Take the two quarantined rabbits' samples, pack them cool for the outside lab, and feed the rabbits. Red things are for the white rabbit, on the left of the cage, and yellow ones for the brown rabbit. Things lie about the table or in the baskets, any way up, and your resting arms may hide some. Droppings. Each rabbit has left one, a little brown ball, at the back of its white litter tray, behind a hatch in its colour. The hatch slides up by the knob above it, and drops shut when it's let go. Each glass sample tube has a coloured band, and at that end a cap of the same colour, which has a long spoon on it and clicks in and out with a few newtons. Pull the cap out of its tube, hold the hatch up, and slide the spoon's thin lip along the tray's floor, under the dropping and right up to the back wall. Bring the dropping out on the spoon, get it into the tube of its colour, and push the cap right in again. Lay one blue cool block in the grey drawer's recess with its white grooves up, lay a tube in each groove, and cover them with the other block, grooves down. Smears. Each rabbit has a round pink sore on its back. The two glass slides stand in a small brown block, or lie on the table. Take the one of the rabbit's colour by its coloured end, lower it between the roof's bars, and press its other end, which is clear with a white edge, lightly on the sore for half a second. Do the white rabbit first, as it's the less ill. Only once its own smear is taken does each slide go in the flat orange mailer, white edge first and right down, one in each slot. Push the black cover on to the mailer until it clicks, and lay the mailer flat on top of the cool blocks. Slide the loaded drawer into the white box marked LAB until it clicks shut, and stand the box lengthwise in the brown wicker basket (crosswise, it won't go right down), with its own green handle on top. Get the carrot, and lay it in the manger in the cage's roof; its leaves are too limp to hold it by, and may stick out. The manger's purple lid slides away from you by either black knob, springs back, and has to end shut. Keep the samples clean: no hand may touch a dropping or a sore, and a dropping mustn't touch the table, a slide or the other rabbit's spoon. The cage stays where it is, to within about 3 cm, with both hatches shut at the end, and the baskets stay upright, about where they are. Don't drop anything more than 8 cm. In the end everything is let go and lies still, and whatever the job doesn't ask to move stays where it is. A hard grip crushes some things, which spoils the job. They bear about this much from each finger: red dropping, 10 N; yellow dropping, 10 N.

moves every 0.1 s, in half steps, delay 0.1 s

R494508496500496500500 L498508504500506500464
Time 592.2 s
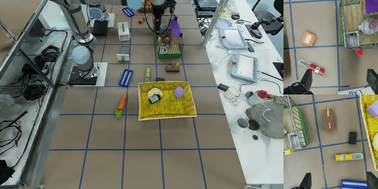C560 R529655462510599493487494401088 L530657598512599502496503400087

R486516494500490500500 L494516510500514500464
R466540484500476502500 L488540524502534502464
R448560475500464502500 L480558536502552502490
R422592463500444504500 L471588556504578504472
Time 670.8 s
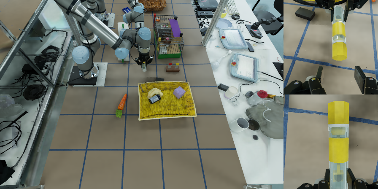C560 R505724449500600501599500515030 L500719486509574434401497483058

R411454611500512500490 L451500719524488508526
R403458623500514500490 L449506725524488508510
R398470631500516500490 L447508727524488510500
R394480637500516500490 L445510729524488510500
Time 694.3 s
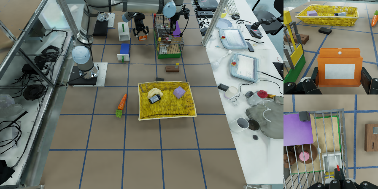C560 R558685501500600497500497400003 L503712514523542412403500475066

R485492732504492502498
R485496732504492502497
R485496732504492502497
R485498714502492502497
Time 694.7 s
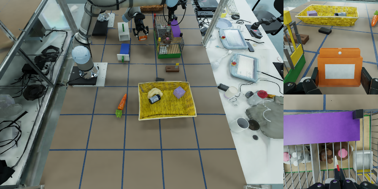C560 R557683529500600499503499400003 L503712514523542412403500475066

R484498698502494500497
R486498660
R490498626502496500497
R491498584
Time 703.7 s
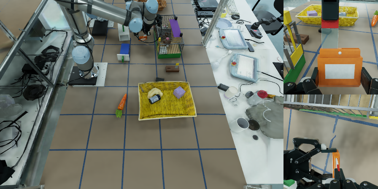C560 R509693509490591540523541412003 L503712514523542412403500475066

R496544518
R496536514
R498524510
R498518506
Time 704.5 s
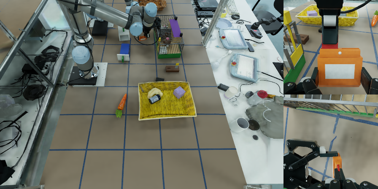C560 R508700512490591540523541412003 L503712514523542412403500475066

R500502500502500500523
R500502500500500500523
R500502500500500500515
hold
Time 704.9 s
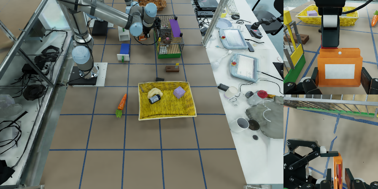C560 R508700512490591540523541412026 L503712514523542412403500475066

hold
R504492492
R508484486
R521468458496502500500
R537452434492504500500
R561452399486508498500
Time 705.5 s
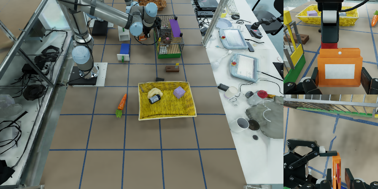C560 R509699511490591540523541412026 L503712514523542412403500475066

R580456373482512498500
R604474353476514496500
R622490339472516496500
R642514340470518496500
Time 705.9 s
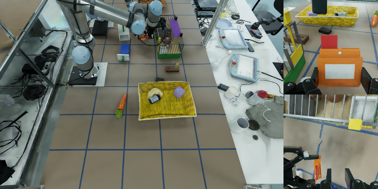C560 R518694497493594534520535408026 L503712514523542412403500475066

R654530346468518496500
R668548360468518496500
R679560374468518496500
R687572384468520496500
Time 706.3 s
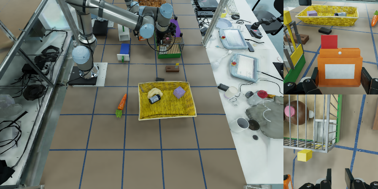C560 R536696479496597522513522403026 L503712514523542412403500475066

R691578392468520496500
R681576402470518496500
R669574410472516496500
R637562426478514498500
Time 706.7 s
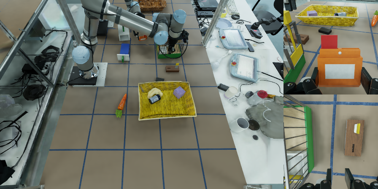C560 R558705466499600509506509401026 L503712514523542412403500475066

R611550441482510498500
R576536459488508498500
R548522473492506500500
R528514484
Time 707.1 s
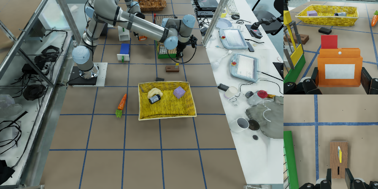C560 R572711459500600501502501400026 L503712514523542412403500475066

R514508490
R506506494
R504504496
R502504496
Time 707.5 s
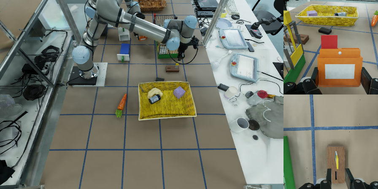C560 R574712458500600500500500400026 L503712514523542412403500475066

R502504498
R500502498
R500502498
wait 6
R500512498
R500522498502500498500
R500544498
R498564498
R498572500
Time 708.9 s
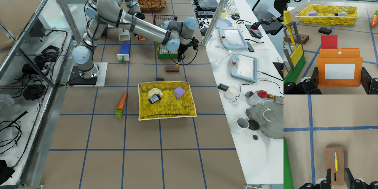C560 R574715457500600500500500400026 L503712514523542412403500475066

R498576502
R498562502
R498548502
R498532502
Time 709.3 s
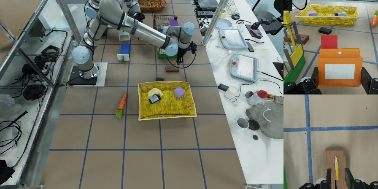C560 R574723457500600500500500400026 L503712514523542412403500475066

R498518502
R500510502500500498474
R500504502500500498474
R500502502500500500475
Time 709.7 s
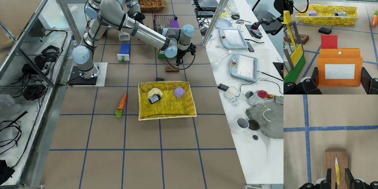C560 R574726457501600500500500400026 L503712514523542412403500475066

hold
R500500502500500500485
hold
hold
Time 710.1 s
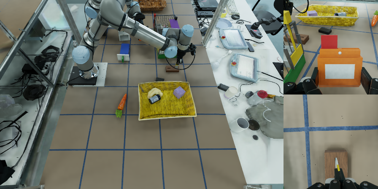C560 R574726457501600500500500400003 L503712514523542412403500475066

hold
R500490502
R500478502
R498446502
R500416502
R496384514
R494364524
R489348548500498500498
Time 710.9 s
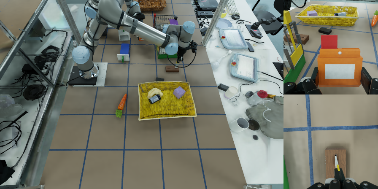C560 R574718457500600500500500400003 L503712514523542412403500475066

R483338566
R473338596500496500498
R467342620
R458364647500494500498
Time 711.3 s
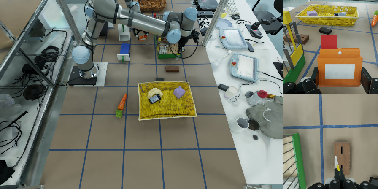C560 R572700465500600500500500400003 L503712514523542412403500475066

R454386667500494500498
R448418687500492500498
R444444701500492500498
R442466703500492500498
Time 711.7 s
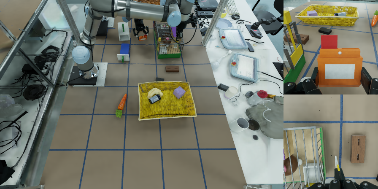C560 R567687484500600500503500400003 L503712514523542412403500475066

R442478703500492500498
R448486677500494500498
R456494653
R467498610
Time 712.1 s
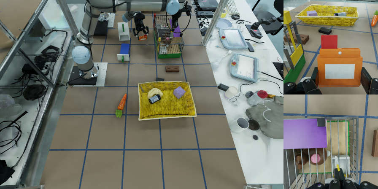C560 R561683507500600500506500400003 L503712514523542412403500475066

R477500576
R487500544
R492500524
R496500512
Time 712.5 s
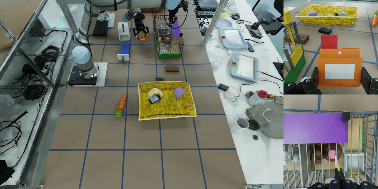C560 R558683518500600500507500400003 L503712514523542412403500475066

R498498506
R498498504
hold
hold
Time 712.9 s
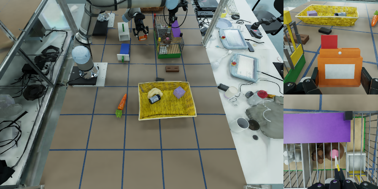C560 R557683519500600500507500400003 L503712514523542412403500475066

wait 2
R500508500
R500516500500498498498
R500538500
R500558500500498494498
R500568500500498494498
R500572498500498494498
R500560498
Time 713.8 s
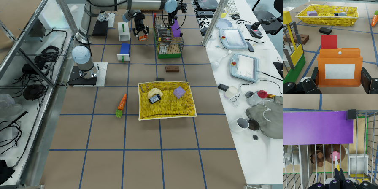C560 R557689519501600500507500400003 L503712514523542412403500475066

R500548498
R500534500
R500526500
R500518500
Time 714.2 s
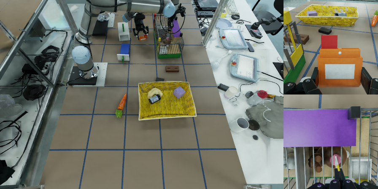C560 R557695519503600500508500400003 L503712514523542412403500475066

R500512500
R500508500
R500504500
hold
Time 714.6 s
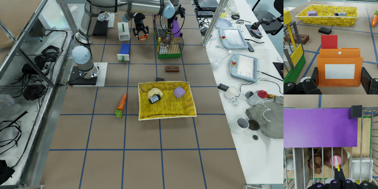C560 R557697519503600500508500400003 L503712514523542412403500475066

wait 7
R500490498
R500480498
R498452498
R496424498
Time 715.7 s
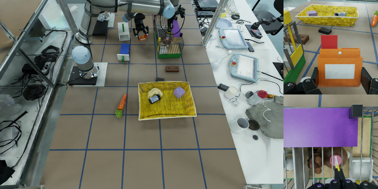C560 R557696519503600500508500400003 L503712514523542412403500475066

R478410492506498500498
R458406487510496500498
R420424475520494502498
R386442465526490502498
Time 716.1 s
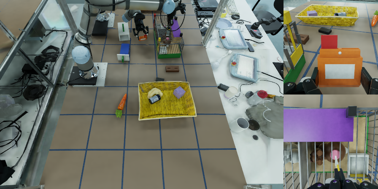C560 R555687519502600502509501400003 L503712514523542412403500475066

R347468454534486504498
R319486448542484505498
R301500442546482505498
R291508440548482505498
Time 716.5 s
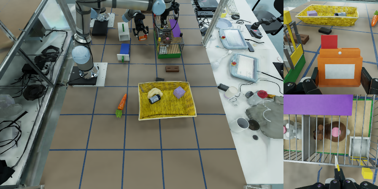C560 R538683513500599515514514402003 L503712514523542412403500475066

R303510444546482505498
R317510448542484503498
R354508460534486504498
R386506469526490502498
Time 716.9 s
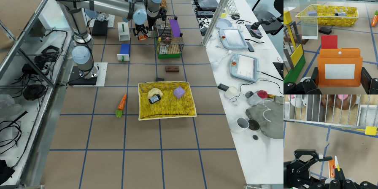C560 R515684506495594533521533408003 L503712514523542412403500475066

R424504481518494502498
R454500489510496500498
R474498494506498500498
R488498496
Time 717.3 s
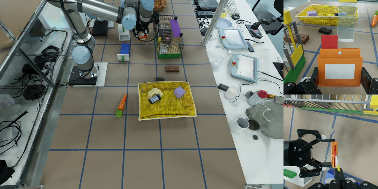C560 R504685503493591541523541412003 L503712514523542412403500475066

R494498498
hold
hold
hold
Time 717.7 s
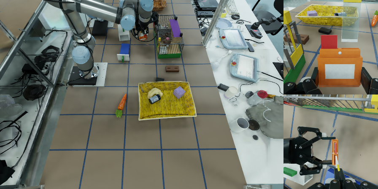C560 R503685503493591541524542412003 L503712514523542412403500475066

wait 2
R500500500
R500504502500500502498
R500508504500498504498
R500512506
R500516508
R500522512
R498528514
R496540518
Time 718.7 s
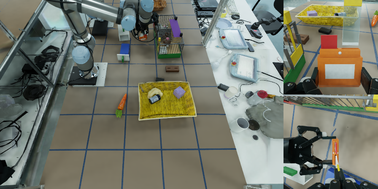C560 R502686504491591541524542413003 L503712514523542412403500475066

R494550522
R494558526
R494562528
R494560528
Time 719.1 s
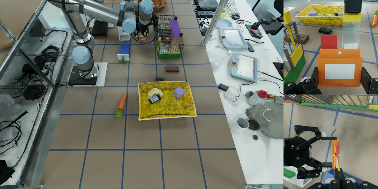C560 R502691506491591541524542413003 L503712514523542412403500475066

R494554526
R496544520
R496536516
R498524512
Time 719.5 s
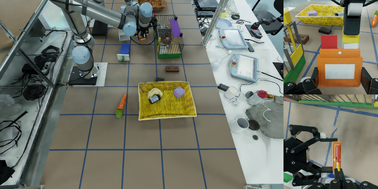C560 R501698509491591541524542413003 L503712514523542412403500475066

R498516508
R500510506
R500508504
R500504502500500502524
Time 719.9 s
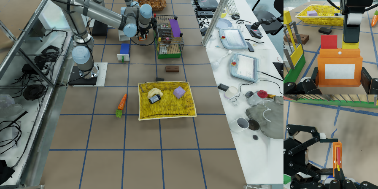C560 R501700510491591541524542413003 L503712514523542412403500475066

R500504502500500502524
R500502502500500502524
R500502500500500502524
R502502500500500500515
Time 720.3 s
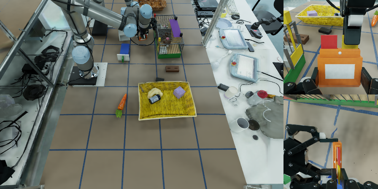C560 R501700510491590542524543413019 L503712514523542412403500475066

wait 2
R504494494
R506486488498504500500
R516480466492516498500
R525472444486528496500
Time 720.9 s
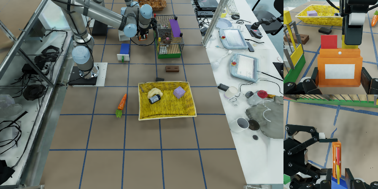C560 R501700510491591541523542412026 L503712514523542412403500475066

R541490416476552494540
R553508393468570490540
R564538371458592489540
R572558357450606487540
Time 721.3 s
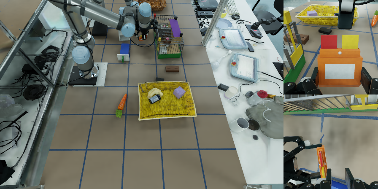C560 R505698501500594534507534406032 L503712514523542412403500475066

R578574349446616485540
R580582343444622483535
R580588341442626483521
R580590341442626483522
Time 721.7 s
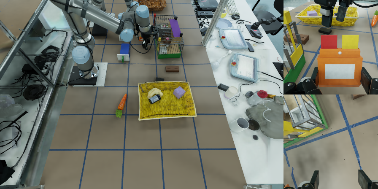C560 R514707483515598509464514408069 L503712514523542412403500475066

R578590341442628483515
R578590341440626483500
R580588341440626481500
R578588341440626481500
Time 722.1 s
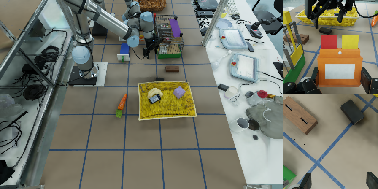C560 R524718463517595475422497438088 L503712514523542412403500475066

R576586347440622483500
R572584351442618483500
R564574369448604487500
R555564387454590487500
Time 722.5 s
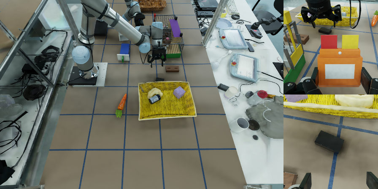C560 R533728445502585447401494486088 L503712514523542412403500475066

R541548416466566490500
R529536440476548492500
R518522464486528496500
R510514480492516498500
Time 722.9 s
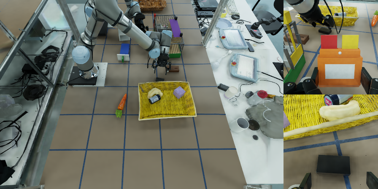C560 R538735434487576436402499518088 L503712514523542412403500475066

R506508490496508500500
R504504494
R502502498
hold
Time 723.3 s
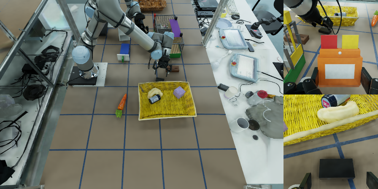C560 R539736432485575435403500523088 L503712514523542412403500475066

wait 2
R500508494
R498514488
R496528476
R494540464
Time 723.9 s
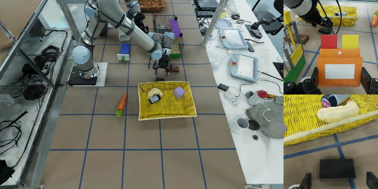C560 R539736431484574435403500523088 L503712514523542412403500475066

R492542464
R492538468
R494526478
R496518486
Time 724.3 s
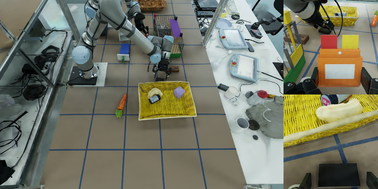C560 R538741427484574435403500523088 L503712514523542412403500475066

R498510492500500500460
R498506496500500500460
R498502498500500500460
hold
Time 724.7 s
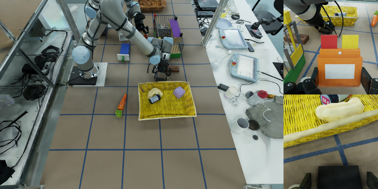C560 R538742426484574435403500523083 L503712514523542412403500475066

R500502498500500500460
R500502498500500500460
R500502500500500500460
R498490504502500500460
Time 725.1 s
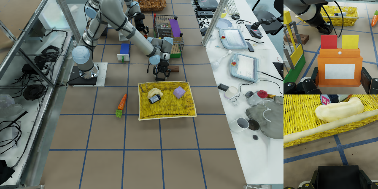C560 R538742426484574435403500523066 L503712514523542412403500475066

R496478508504498500490
R488450528520496500490
R481422548534494500490
R467406584560490499490
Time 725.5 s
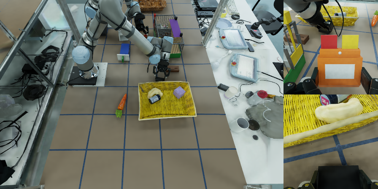C560 R538740427484576437403499523066 L503712514523542412403500475066

R453398617582486501490
R442398649604484501490
R432398671618480501490
R428398687628480498490
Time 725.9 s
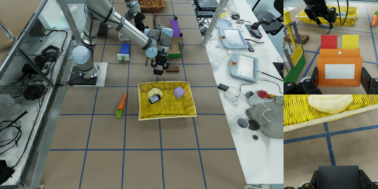C560 R533729440486592463402492517066 L503712514523542412403500475066

R424398695634478498490
R424396699638480498490
R424394701640480498490
R424390699640480498490
